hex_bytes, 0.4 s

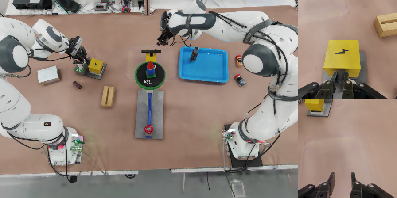R 51 942 764, -53 84 7, 13 0 99, 30. L -424 1024 670, 51 85 -11, -25 2 -97, 12. Camera 1120, -2 93 37, 100 2 0

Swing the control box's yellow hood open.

800800800800800800A378987FF7D880768280AFF5
